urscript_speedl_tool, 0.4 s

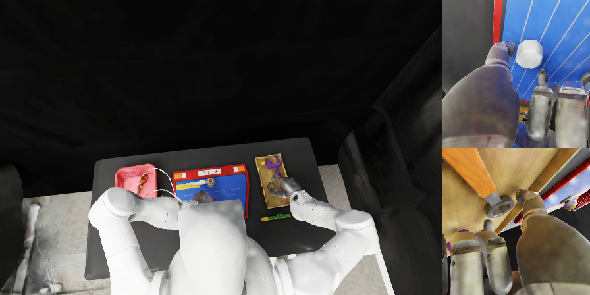R 253 1278 382, -48 86 17, -31 2 -95, 56, tips -56 -61 199, -53 -129 199, -26 -77 96, -8 -80 90, 10 -87 79. L -76 1250 264, -1 100 0, 40 1 92, 57, tips -53 63 196, -52 129 197, -25 79 99, -6 81 93, 14 87 83. Camera 1295, -1 90 43, 100 1 0

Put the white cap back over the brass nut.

speedl(in_tool([-0.014, 0.001, -0.037, 0.00, 0.00, 0.00]), a=5) # right
rq_move(99) # right
set_thumb([0.000, 0.000, 0.000]) # right
set_index([0.000, 0.000, 0.000]) # right
set_middle([0.000, 0.000, 0.000]) # right
set_ring([0.000, 0.000, 0.000]) # right
set_little([0.000, 0.000, 0.000]) # right
speedl(in_tool([-0.001, -0.001, 0.025, 0.00, 0.00, 0.00]), a=5) # left
rq_move(148) # left
set_thumb([0.004, 0.009, -0.001]) # left
set_index([0.003, -0.008, -0.001]) # left
set_middle([0.000, 0.000, 0.000]) # left
set_ring([0.000, 0.000, 0.000]) # left
set_little([0.000, 0.000, 0.000]) # left
